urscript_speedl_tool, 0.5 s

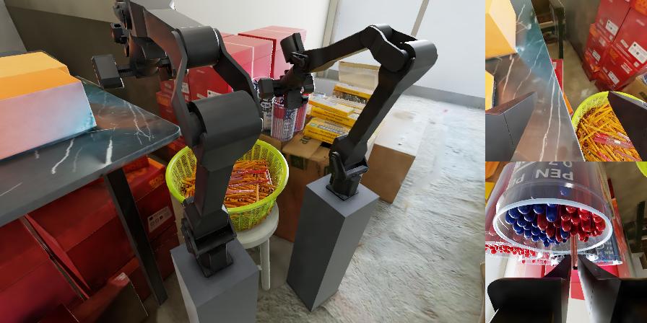R 131 335 866, -20 65 74, -96 0 -27, 5. L -241 205 603, -41 65 64, 85 2 52, 86. Camera 499, 0 59 81, 100 0 0

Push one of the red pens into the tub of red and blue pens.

speedl(in_tool([0.001, 0.000, 0.002, 0.00, 0.00, 0.01]), a=5) # right
rq_move(121) # right
speedl(in_tool([0.000, 0.000, 0.000, 0.00, 0.00, 0.00]), a=5) # left
rq_move(0) # left
